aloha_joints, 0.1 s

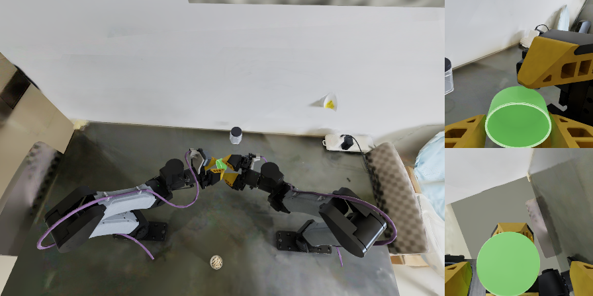R joints 45 82 20 52 -23 104, 220 1 165, 37 92 -15, -33 -3 -95, 72. L joints -45 70 18 40 15 -13, 222 26 173, 49 -85 -19, -81 -52 27, 44. Camera -112 -8 930, 48 3 -88, 7 -100 0
[-0.794, 1.220, 0.318, 0.705, 0.256, -0.221, 0.47, 0.777, 1.424, 0.357, 0.905, -0.407, 1.807, 0.78]

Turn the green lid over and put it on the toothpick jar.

[-0.794, 1.220, 0.318, 0.705, 0.256, -0.220, 0.35, 0.785, 1.451, 0.390, 0.928, -0.383, 1.824, 0.77]
